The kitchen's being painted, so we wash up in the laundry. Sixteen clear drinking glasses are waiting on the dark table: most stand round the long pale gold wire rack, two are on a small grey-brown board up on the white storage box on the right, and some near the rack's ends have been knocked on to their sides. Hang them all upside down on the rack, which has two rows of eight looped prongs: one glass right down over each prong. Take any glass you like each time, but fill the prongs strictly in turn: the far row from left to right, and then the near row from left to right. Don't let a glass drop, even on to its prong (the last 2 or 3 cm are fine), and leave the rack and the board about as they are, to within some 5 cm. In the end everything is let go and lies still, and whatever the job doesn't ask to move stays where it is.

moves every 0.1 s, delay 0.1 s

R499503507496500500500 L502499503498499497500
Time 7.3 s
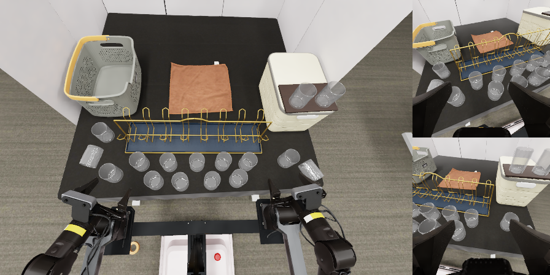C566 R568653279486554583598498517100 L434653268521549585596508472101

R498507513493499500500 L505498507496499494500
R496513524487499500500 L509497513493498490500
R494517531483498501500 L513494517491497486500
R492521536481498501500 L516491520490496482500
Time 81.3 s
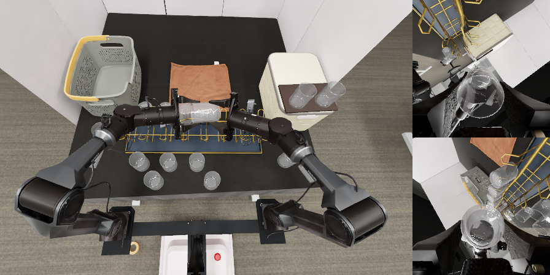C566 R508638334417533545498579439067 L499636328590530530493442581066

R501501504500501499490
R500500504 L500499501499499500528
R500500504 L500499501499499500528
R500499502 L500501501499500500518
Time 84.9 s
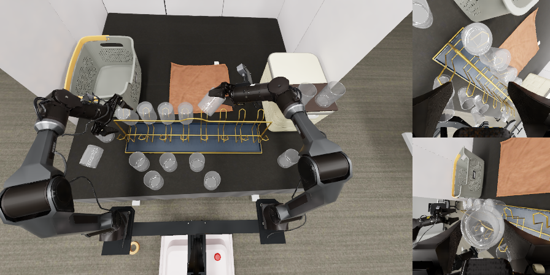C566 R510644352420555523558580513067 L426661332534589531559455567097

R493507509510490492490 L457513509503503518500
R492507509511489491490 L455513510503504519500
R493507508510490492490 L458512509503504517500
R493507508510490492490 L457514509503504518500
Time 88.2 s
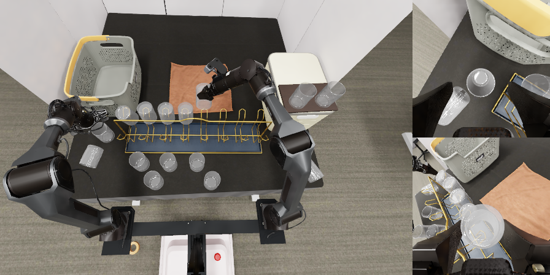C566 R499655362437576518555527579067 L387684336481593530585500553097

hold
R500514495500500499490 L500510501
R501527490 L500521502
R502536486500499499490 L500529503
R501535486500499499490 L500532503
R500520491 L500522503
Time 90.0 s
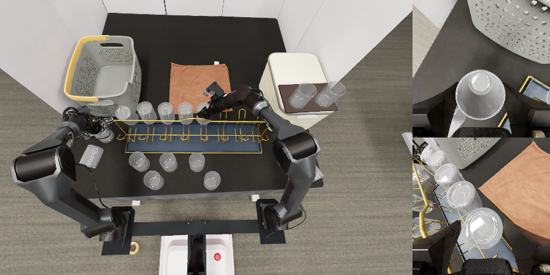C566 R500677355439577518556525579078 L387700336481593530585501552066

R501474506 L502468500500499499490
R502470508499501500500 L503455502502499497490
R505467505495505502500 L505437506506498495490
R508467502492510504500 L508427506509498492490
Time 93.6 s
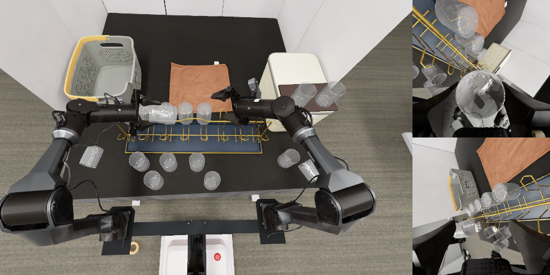C566 R515641341427556538547583469097 L465644330579550535520425563066

R508496496491513508500 L546479494498503481490
R508496495492513508500 L547479494498503482490
R508496495492513508500 L548478494498503482490
R506498497494510506500 L534480496500502486490
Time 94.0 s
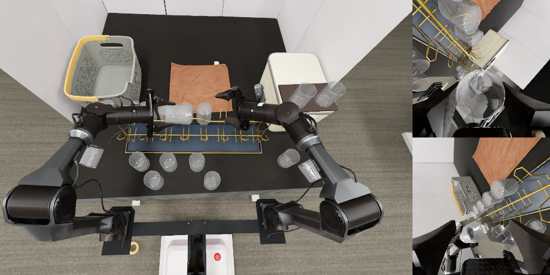C566 R518640339428554543535582456097 L478642329587538531509426566066

R505498497494510506500 L532480497500501488490
R504498496493510507500 L531481498501501490490
R504498496493510507500 L531482497501501490490
R503498497494508505500 L526482497501502491490
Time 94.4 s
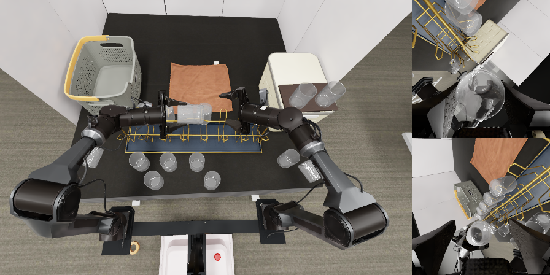C566 R520639337429552547524581447097 L488641329590532530503427568066

R501497495492511507500 L517482498502501493490
R500497493491513509500 L510482498502501494490
R501499494492512507500 L506482499503501495490
R499500497495509504500 L505482499503501495490
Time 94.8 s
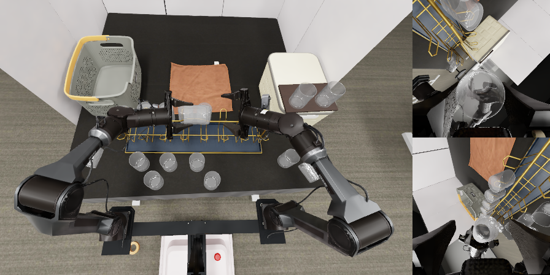C566 R520637335429550550512578439097 L492641328591530530501428569066

R496501500497506502500 L505482498503501495490
R495501500497505502500 L505482498503502495490
R494501500497504502500 L505483498503502496490
R494501500497504502500 L503487498503502497490
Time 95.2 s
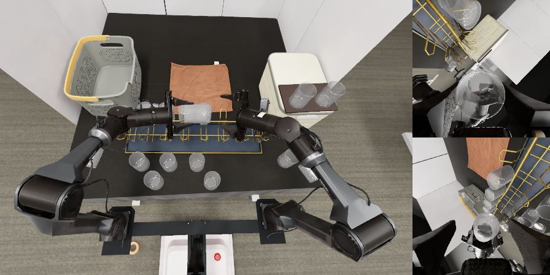C566 R518637333431549553503575434097 L493639329591528530500427569066

R496501501498504501500 L502492497502502498490
R499501502499503500500 L501495497
R501501503 L501497498
R502501503 L500498499
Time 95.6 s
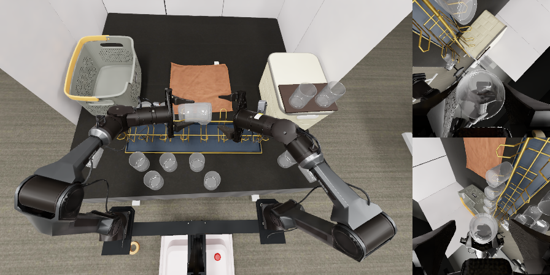C566 R516637333431549553500573432097 L494637329592526529499426567066

R502500503
R502500503
R502500503
R501500502
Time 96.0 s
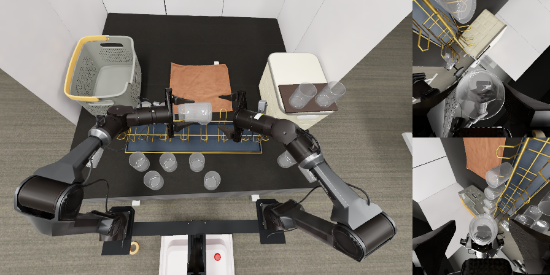C566 R517637333432550554500573432097 L494637328592525529499426567066

hold
hold
hold
hold
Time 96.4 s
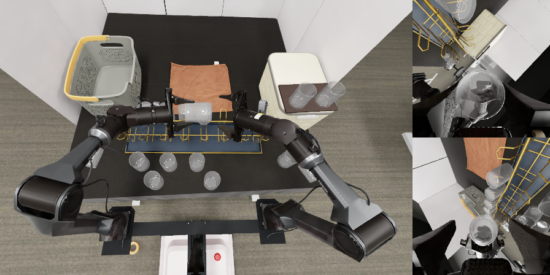C566 R517637333432550554500573432097 L494637328592525529499426567066

R488502502500501500500
R477504502500502499500
R469505503
R468506503500503499500
R474505503
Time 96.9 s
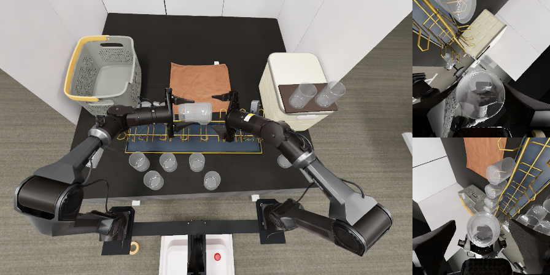C566 R511637333433550555499574432097 L494637328592525529499426567066

R480503502
R489502502500500500460
R495501502500500500460
R498502501500500500473
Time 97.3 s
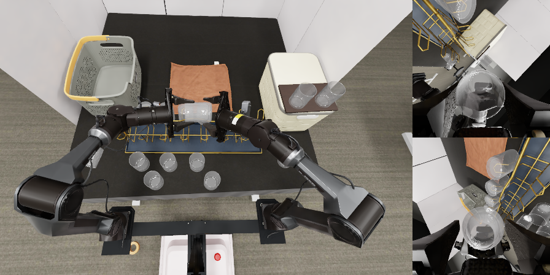C566 R504638334434550556499574433074 L494637328592525529499426567066

R498501501500500500491
R498501501500500500491
R498501501499500500491
R498501501 L500500500499500500528
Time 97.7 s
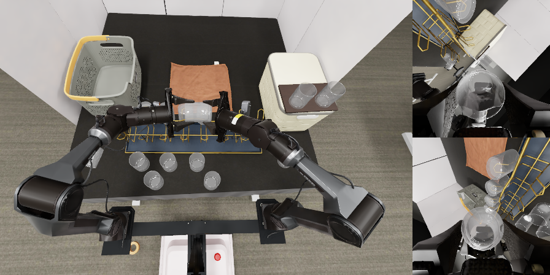C566 R504638334434550556499574433066 L494637328592525529499426567066

L501500499499500500528
L501502499499500500517
R500494499 L500507501
R501493500 L500508501
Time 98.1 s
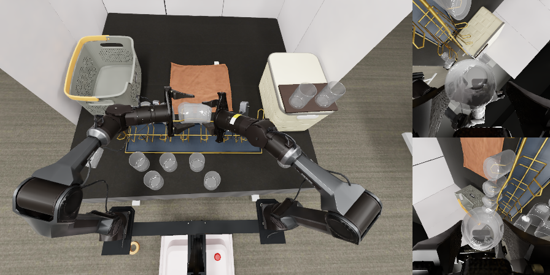C566 R503641334435552555500572431066 L494634328593523529498425566092

R501493500 L500508501
R501494500 L500508501
R509494500 L490507501
R517495499 L481507502
R525498500502499499490 L472508500499500503500
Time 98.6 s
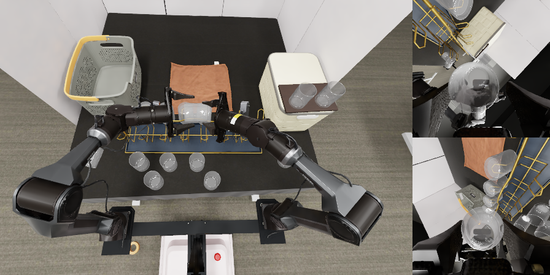C566 R504639334435551555500573432066 L493635328593524529498425567092

R529502501502498497490 L465508499500500505500
R527505505504493493490 L462513493501501511500
R523506507506489489490 L461517488501503515500
R514506505505491491490 L472514489501503513500
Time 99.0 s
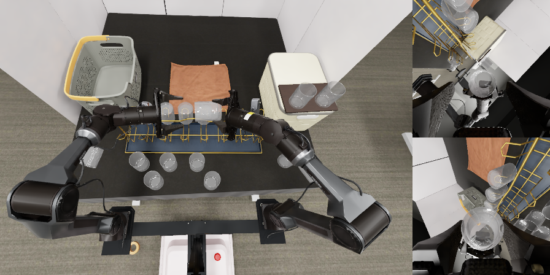C566 R513639335435552555506576436066 L483638328591530529503426567092

R507505507506489490490 L475518488501503515507
R505506511507487488490 L474521486501503519507
R505507515509484486490 L471525484501503523500
R504508515509484485490 L470527484501503524500
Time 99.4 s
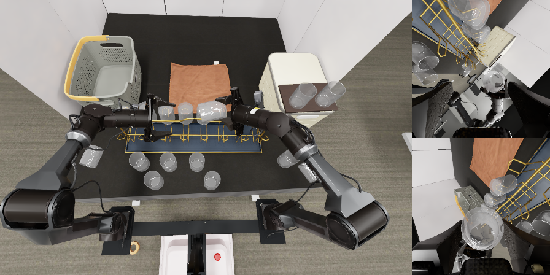C566 R516639338434555552524580445066 L475644323585546525519428566098

R503509515509483485490 L471527485501503525500
R502509515509483485490 L471527486501503525500
R503510515510483484490 L470527487502502525500
R502510515510483485490 L470527488502502525500
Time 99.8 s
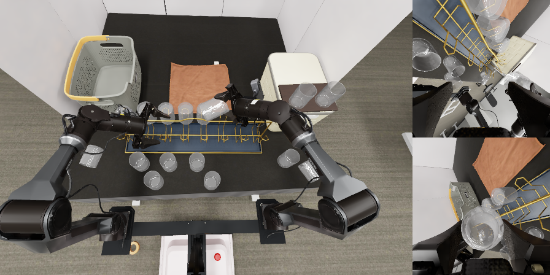C566 R516640343435560547546580462066 L467653317571567521541436565098

R503511515510482484490 L471527487503503525500
R504511515509482484490 L471527487502503525500
R504511514509482484490 L471526488503503525500
R504511514509482485490 L470526489503503525500
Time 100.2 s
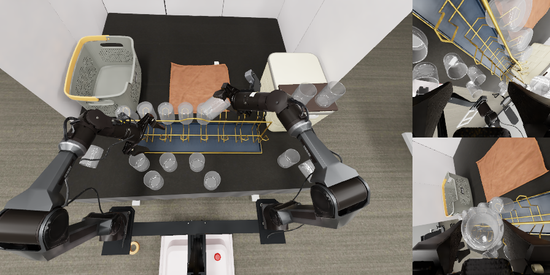C566 R516642348437564543565575484066 L459662311552584517560450563098

R504512514509482485490 L469525490503503525500
R505512515510482485490 L469524490503504525500
R505512515510482485490 L468524490503504525500
R505512515510482485490 L467524491503504524500
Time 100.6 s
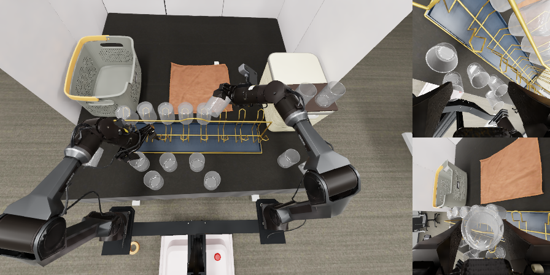C566 R516644353439569539577563507066 L451671306529595515574469559098

R505512514509482485490 L467523492503504524500
R506512513509482486490 L468521494504504523500
R505510509505487490490 L476513498504503517500
R505511509505488490490 L478511501504503514500
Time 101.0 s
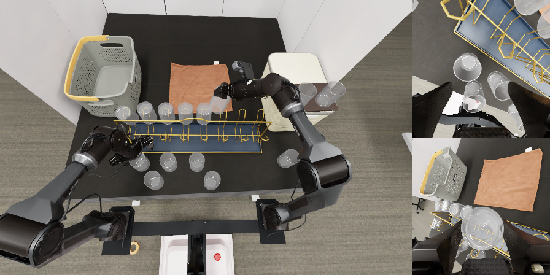C566 R517646357443573537582550527066 L442679301507599513582487556098

R504511509505488490490 L480510502503503513500
R504511508505488491490 L483509502503502511500
R504512507505488491490 L489505503503501508500
R504512507504488491490 L494503504502501504500
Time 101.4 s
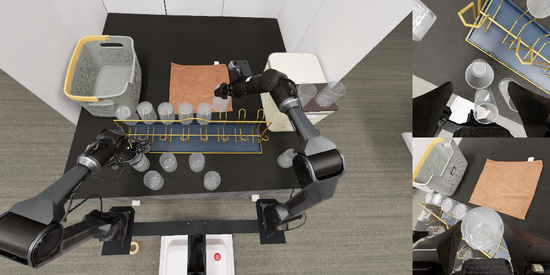C566 R517649360446576536582538544066 L436683300492599514585499553098

R504512507504489492490 L497502504
R504510505502492494490 L497502503
R504510504502493494490 L497501503
R503511503502493494490 L497501503
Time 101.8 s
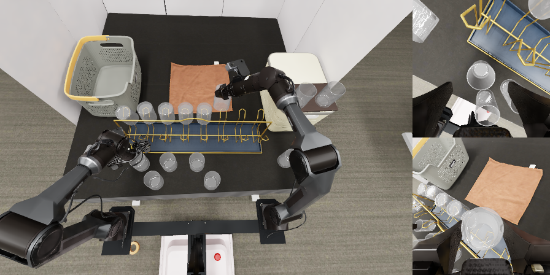C566 R518651362448578535579529554066 L436683300491598515585500553098

R503512503502493494490 L498501503
R503512503501493495490 L498501502
R502509502500495497490
R501507500499497498490
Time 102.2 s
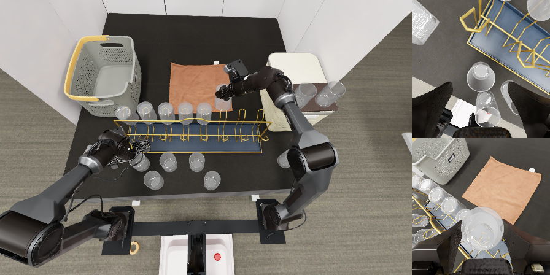C566 R519654363451580534577521561066 L435683301490598516585500552098

R502505499
R502504498
R501504498
R501504498
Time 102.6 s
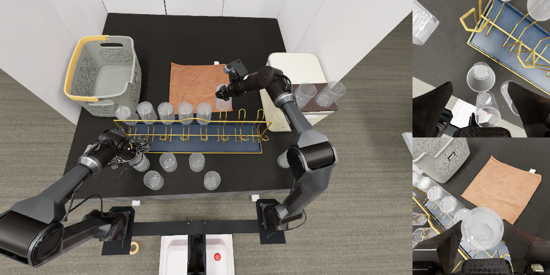C566 R519654363451580534576520562066 L435683301490598516585500552098

R501504499
R501503500
hold
hold
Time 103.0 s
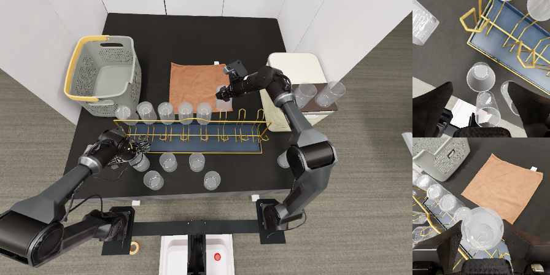C566 R519656363451581532576521562066 L435683301490598516585500552098

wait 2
R500512496501500501490 L500511501
R501526492502500502490 L500522502
R502537490503501503490 L500530503
R503538490504502503490 L500532505
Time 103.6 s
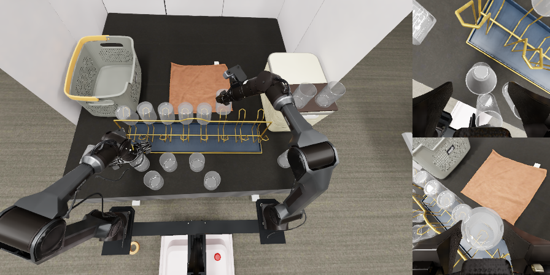C566 R519662361451581532575522562066 L435688301490598515586501551098

R502523494504502503490 L500521505
R502519495504502502490 L500518504
R501520494503501501490 L500518502
R501518494 L500517501
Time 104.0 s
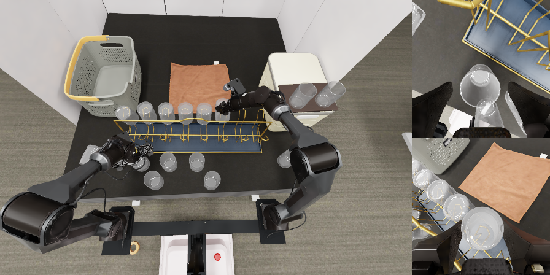C566 R520672358449579533575522562066 L435695302490598515586501551098

R501515494 L500513501
R500507497502501500514 L500507502501499500460
R500503499501501500512 L500503501501499500460
R500500499501501500507 L500500501501499500473
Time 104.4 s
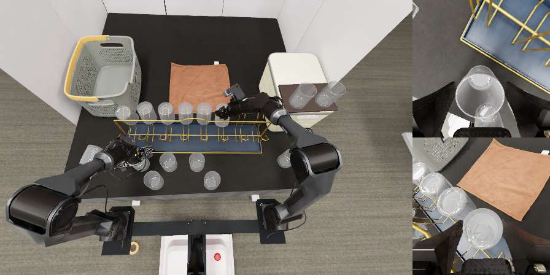C566 R520677357449579535575522562069 L435700302490598516586501551084

R500504496 L500500500500499500491
R500504496 L500500500500499500491
R500505495 L500500500500499500491
R500496498 L500490500
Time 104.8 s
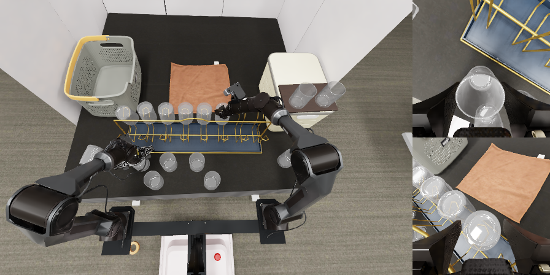C566 R520676358449577537576521562077 L435700302490598516586501551066

R500486502 L499481500
R500475505498500501500 L503468499500499497490
R500469506 L508457500501498495490
R501471502496503503500 L516453501502497490490
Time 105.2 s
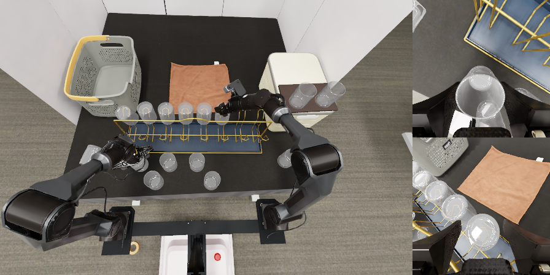C566 R520671359448577537576521562077 L435695301489598515585501552066

R503475499493505505500 L521453501501497487490
R504480497492507507500 L523455501501497486490
R504483494490508509521 L526457501500496484490
R503485491489509510521 L529457500500496482490
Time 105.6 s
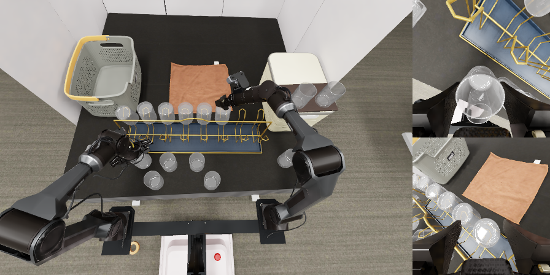C566 R520662360446576535577529557082 L440683301500599514582492556066

R501487491490509510510 L527463500500497483490
R501488490489510512500 L530462501500497481490
R502489489488511513500 L533461501500496479490
R502493490490509511500 L527467501501497483490
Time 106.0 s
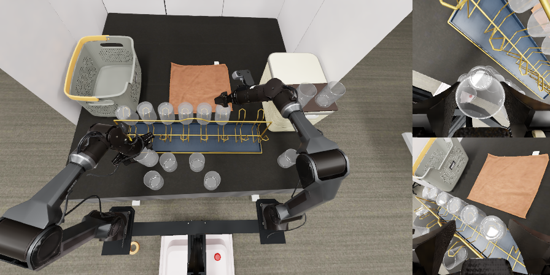C566 R521657358441573534579543544097 L448673301517598512576479562066

R501495488488509512500 L529466504502497481490
R501494487487510513500 L532464506502496478490
R502493485485512515500 L536462511502496475490
R502492484484513516500 L538461514502495474490
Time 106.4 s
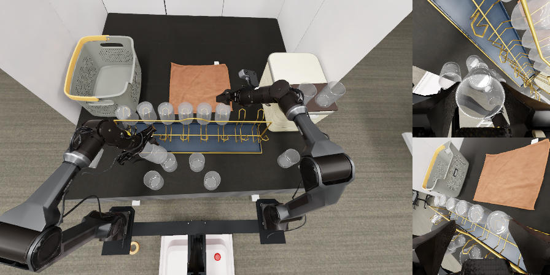C566 R522654355435569533576557530097 L457665303535593513566466566066

R502493483483513517500 L538462517502495473490
R502493483483513517500 L538464519502495473490
R501493484484513517500 L538464521502495473490
R501492484484512517500 L537463523503494473490
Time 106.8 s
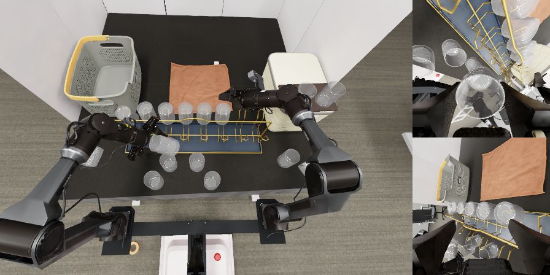C566 R523651352430563533569571510097 L466658307554583515552452571066

R501492484484512517500 L536462525503494473490
R501492484484512517500 L536462525503493472490
R501492484484512517500 L536461525503493472490
R501492484484512517500 L536460525503493472490
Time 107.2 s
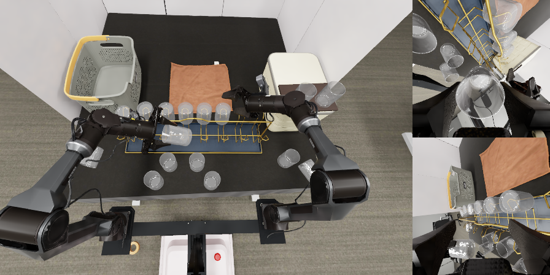C566 R525648349424556534555582488097 L476651313573566519533442575066

R500492485484512517500 L538461524503494473490
R500493485485511517500 L540462522503495475490
R499495489488508513500 L533467516503496480490
R499495489489507512500 L534470514503497483490
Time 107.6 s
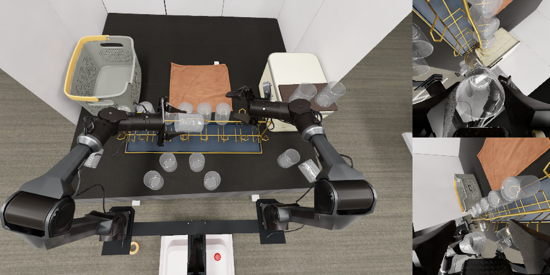C566 R526645345421548538537587468097 L486644322585546527510436577066

R498494489489507512500 L535471513503498485490
R498495489489507511500 L534473511504498487490
R495494488488509513500 L522475507504499490490
R493493487486510515500 L512476503504500493490
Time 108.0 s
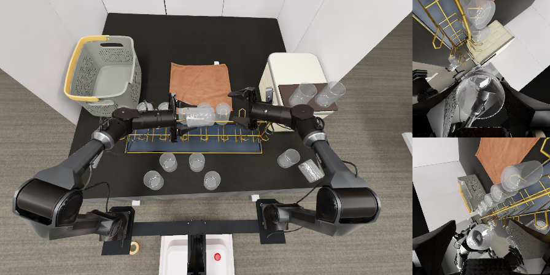C566 R526643342419542540523587456097 L496642327588535530499437578066

R495495491490508511500 L507477501504501494490
R492496493492505508500 L506477500505501495490
R489497494494503506500 L506478500504501495490
R488498495495502505500 L505478499504501495490
